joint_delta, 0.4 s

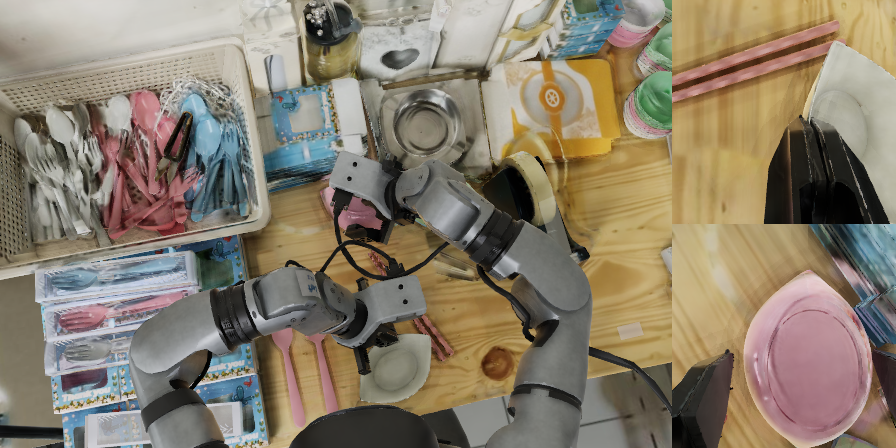R joints -75 -41 53 15 45 61 34, 358 -57 28, 23 43 -87, 87 -50 -2, 79. L joints -83 33 -66 -11 -89 70 -5, 171 -64 35, -24 -53 -81, -95 -4 31, 1. Camera 106 23 907, 25 -5 -97, -18 -98 0

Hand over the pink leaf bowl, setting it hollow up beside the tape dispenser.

R496500488510502496496501 L505497497497495502519499
